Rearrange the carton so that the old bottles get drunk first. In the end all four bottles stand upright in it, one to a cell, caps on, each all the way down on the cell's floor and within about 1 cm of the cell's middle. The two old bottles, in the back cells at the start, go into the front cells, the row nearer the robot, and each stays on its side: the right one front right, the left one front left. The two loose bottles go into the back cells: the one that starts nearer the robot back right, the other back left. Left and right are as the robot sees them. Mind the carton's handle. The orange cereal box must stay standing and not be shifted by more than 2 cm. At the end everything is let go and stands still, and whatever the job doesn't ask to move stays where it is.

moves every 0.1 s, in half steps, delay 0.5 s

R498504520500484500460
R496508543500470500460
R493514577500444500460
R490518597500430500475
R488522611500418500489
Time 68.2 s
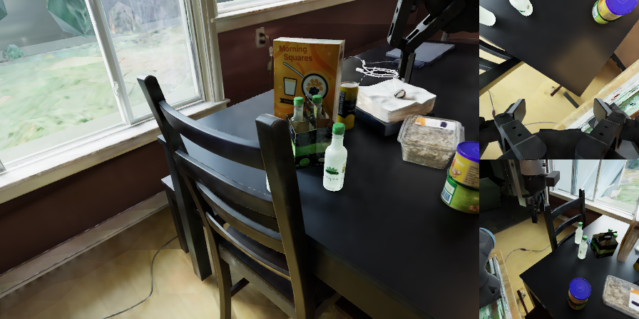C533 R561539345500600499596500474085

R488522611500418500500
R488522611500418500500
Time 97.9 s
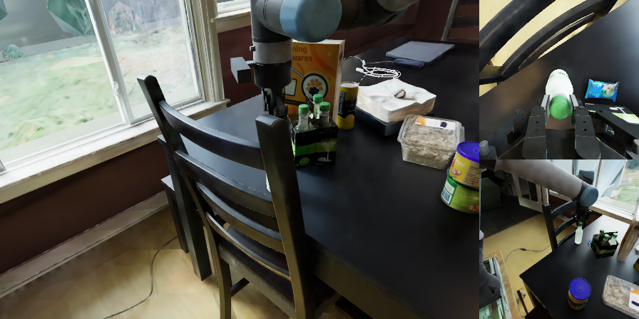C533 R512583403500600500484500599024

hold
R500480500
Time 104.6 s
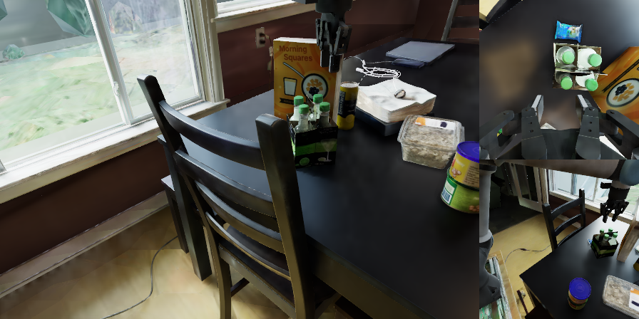C533 R547555430500600499484501599042

hold
hold
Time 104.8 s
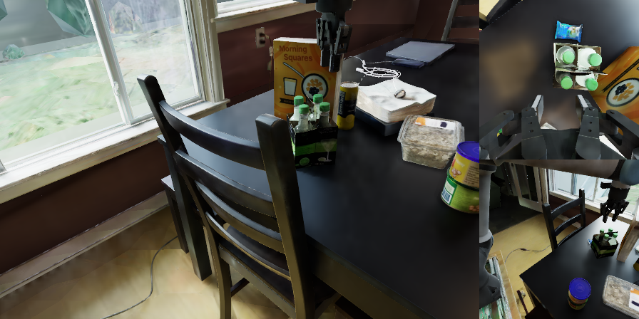C533 R547555430500600499484501599042

hold
hold
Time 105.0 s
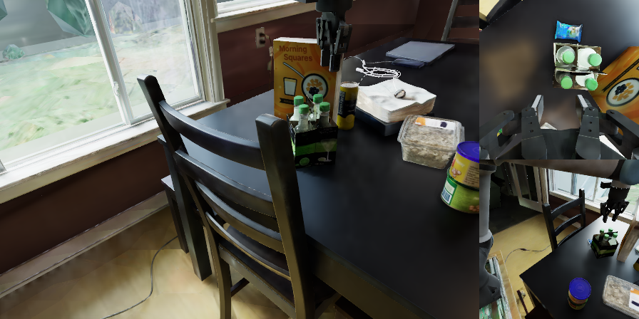C533 R547555430500600499484501599042

hold
hold
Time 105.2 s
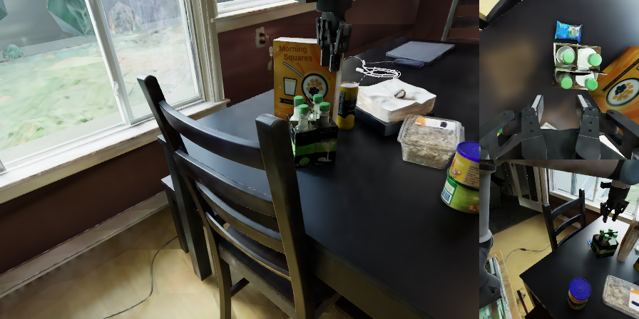C533 R547555430500600499484501599042

hold
hold
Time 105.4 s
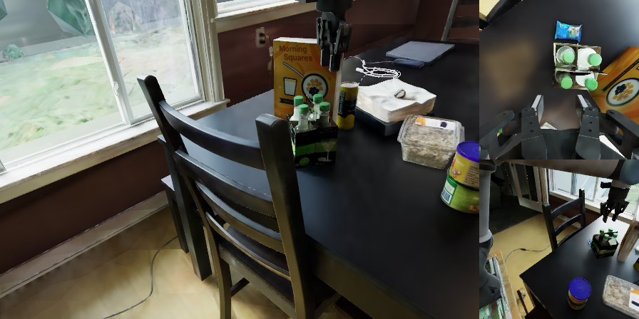C533 R547555430500600499484501599042

done
